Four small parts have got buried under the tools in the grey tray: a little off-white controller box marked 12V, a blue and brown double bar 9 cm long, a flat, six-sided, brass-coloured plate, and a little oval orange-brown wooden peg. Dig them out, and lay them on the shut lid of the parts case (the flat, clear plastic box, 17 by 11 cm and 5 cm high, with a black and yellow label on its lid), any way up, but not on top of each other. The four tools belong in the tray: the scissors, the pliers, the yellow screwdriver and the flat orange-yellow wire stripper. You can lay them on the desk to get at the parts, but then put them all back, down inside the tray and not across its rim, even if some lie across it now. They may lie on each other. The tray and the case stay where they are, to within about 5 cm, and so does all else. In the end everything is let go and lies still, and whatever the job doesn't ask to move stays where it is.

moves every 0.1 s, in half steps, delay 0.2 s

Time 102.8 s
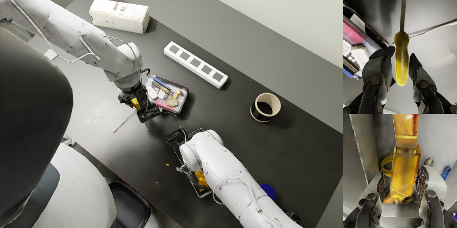C569 R520734289501600500584499555047e557635227 L470718339503600495412500452018e408603351

R526436477
R526448477
R530456472500502500510 L515500490
R538456460500500500510 L531502481
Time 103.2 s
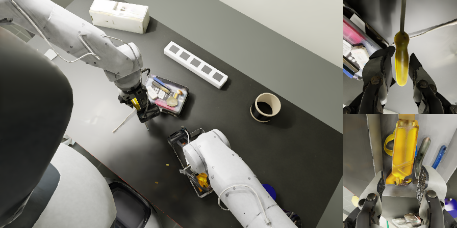C569 R524723286501600500584499555047e558630220 L470718339503600495412500452018e409603351

R542456459502502499506 L536502478
R543458456502502499508 L545504474499500498490
R543460453500502500507 L555506467499500496490
R545462452500502500505 L559506462
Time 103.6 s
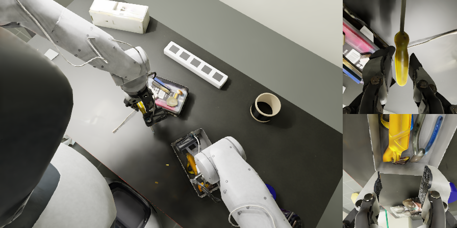C569 R531715278501600500583499556059e558627208 L477718335504600494413500451018e415605349

R542464454502502499507 L559506462
R538464457502504499506 L562504463501500497490
R536466461 L558504465e536530485
R533468467503502501505 L558506465499500496490e534534486
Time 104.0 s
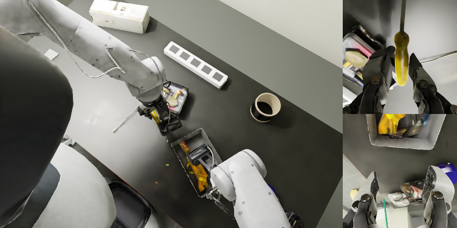C569 R539709268501600499583499555068e556626194 L490719328506600495413503451018e424608345

R530470470503502501505 L562508460
R527474472 L559506462
R525476476 L559504462501500497490
R523478477 L560506464
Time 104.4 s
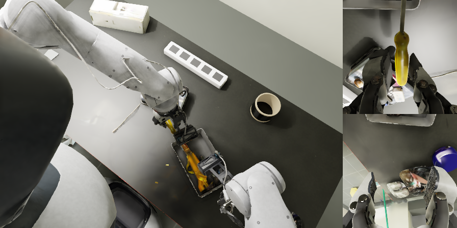C569 R545703261501600500584499555073e553627184 L502720320508600494413504451018e433614341

R520478479 L557506463501500497490e534536472
R518480480500500500506 L557506463499500496490e531540471
R518482483500500500506 L561508458
R517484486 L557508463501500497490
